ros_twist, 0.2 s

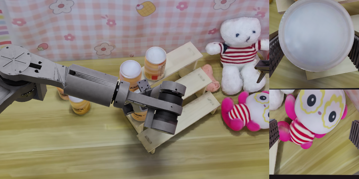R 446 -410 173, -2 0 -100, -69 -72 2, 81. L 417 -13 176, 38 14 -92, 34 -94 0, 63. Camera 21 30 957, 49 -3 -87, -5 -100 0

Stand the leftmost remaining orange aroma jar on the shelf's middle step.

right_twist: {linear: {x: 0.000, y: 0.000, z: 0.000}, angular: {x: 0.00, y: 0.00, z: 0.00}}
right_gripper: {position: 0.081}
left_twist: {linear: {x: 0.000, y: 0.000, z: -0.010}, angular: {x: 0.00, y: 0.00, z: 0.00}}
left_gripper: {position: 0.052}
